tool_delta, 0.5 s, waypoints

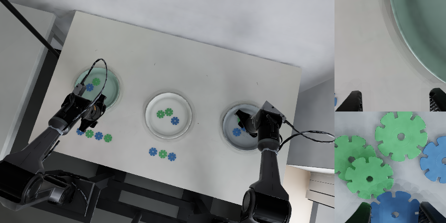R 284 947 95, -5 100 1, 75 5 -66, 31. L -268 930 135, 0 100 -1, 49 1 87, 43. Camera 986, -1 99 16, 100 1 0

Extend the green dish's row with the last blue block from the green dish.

R503500482499504499494 L594585490500499467501
